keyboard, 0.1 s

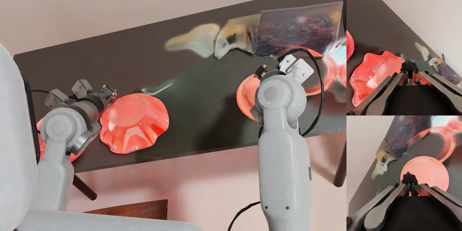R 90 743 643, 3 67 75, 64 56 -52, 0. L -342 706 645, 13 59 80, 73 -60 33, 0. Camera 844, -19 79 59, 97 24 0

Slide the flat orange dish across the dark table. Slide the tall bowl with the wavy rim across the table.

R> d2 f2 w8 k1 j1 L> d2 f1 w5 k1 q1 l1
